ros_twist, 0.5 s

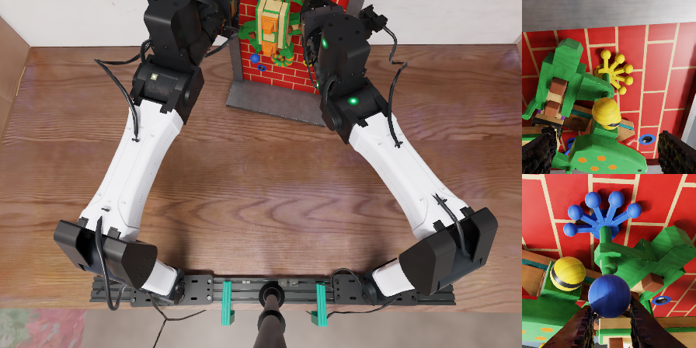R 502 -73 415, 99 13 -5, -4 -10 -99, 21. L 500 69 480, 92 -39 2, -4 -6 100, 61. Camera 0 21 873, 34 1 -94, 0 -100 -1

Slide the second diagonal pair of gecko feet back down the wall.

right_twist: {linear: {x: 0.001, y: 0.000, z: -0.001}, angular: {x: 0.00, y: 0.00, z: 0.00}}
right_gripper: {position: 0.013}
left_twist: {linear: {x: 0.010, y: -0.009, z: 0.013}, angular: {x: -0.01, y: 0.00, z: 0.00}}
left_gripper: {position: 0.062}
